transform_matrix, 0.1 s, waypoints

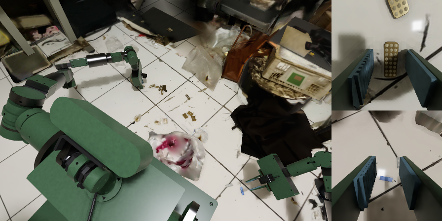R 336 -356 139, -43 37 -82, 66 76 0, 28. L 570 445 19, 7 -10 -99, -80 -60 0, 38. Camera 8 -137 974, 43 30 -85, 57 -82 0
right matrix: -0.618 0.655 -0.434 0.336 0.539 0.755 0.373 -0.356 0.572 -0.004 -0.820 0.139; gripper: 0.028
left matrix: 0.592 -0.803 0.072 0.570 -0.796 -0.596 -0.100 0.445 0.124 0.002 -0.992 0.019; gripper: 0.038

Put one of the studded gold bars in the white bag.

right matrix: -0.617 0.659 -0.430 0.337 0.542 0.752 0.375 -0.356 0.570 -0.002 -0.821 0.138
left matrix: 0.589 -0.804 0.074 0.570 -0.798 -0.594 -0.099 0.445 0.124 0.000 -0.992 0.012
